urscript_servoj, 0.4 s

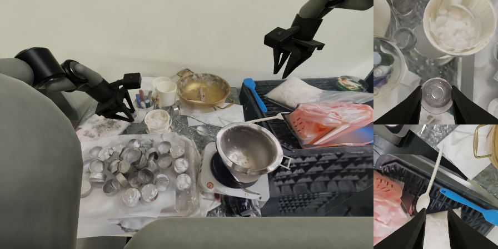R joints -85 52 -68 -82 12 -13 -88, 516 -197 191, -9 15 -99, 84 54 0, 25. L joints -50 78 -52 -111 24 12 -60, 477 230 70, 10 -49 -86, -99 -8 -6, 34. Torso joints 280. Base. Camera 64 61 450, 70 0 -72, 0 -100 0
servoj([-1.4835, 0.9085, -1.1856, -1.4288, 0.2067, -0.2189, -1.5381]) # right
rq_move(184) # right
servoj([-0.8787, 1.3615, -0.9002, -1.9376, 0.4273, 0.2122, -1.0412]) # left
rq_move(159) # left
set_torso([0.280])
set_base([0.000, 0.000, 0.0000])

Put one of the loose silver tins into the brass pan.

rq_move(183) # right
servoj([-0.9120, 1.3599, -0.8938, -1.9586, 0.4731, 0.2838, -1.0423]) # left
rq_move(164) # left
set_base([0.000, 0.000, -0.0007])
